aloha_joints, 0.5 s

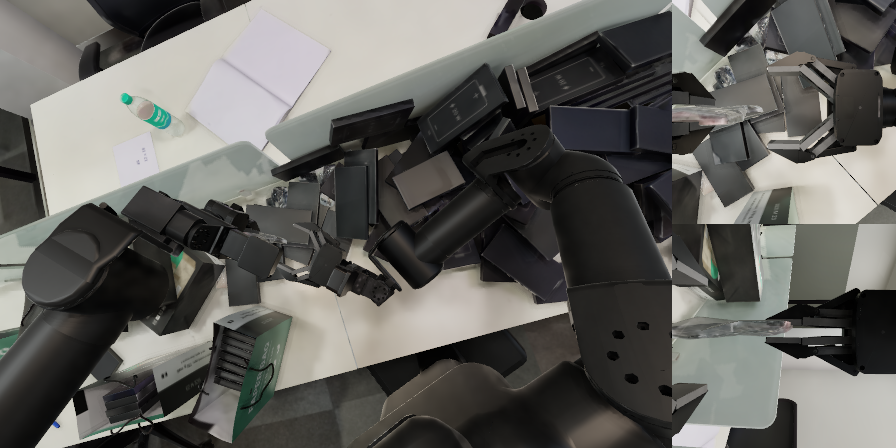R joints -51 -38 106 -118 -37 -17 -66, 377 39 264, 89 45 1, 45 -89 0, 82. L joints 59 150 60 -104 20 1 -71, 424 68 333, -1 1 -100, -46 89 1, 13. Camera 230 -123 877, 18 9 -98, -61 -77 -18
[1.038, 2.610, 1.045, -1.820, 0.343, 0.024, -1.243, 0.13, -0.893, -0.659, 1.845, -2.053, -0.652, -0.303, -1.158, 0.77]

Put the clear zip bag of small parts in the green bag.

[0.878, 2.259, 0.956, -1.988, 0.315, 0.033, -1.333, 0.00, -0.805, -0.932, 1.899, -2.290, -0.475, -0.316, -1.171, 1.00]
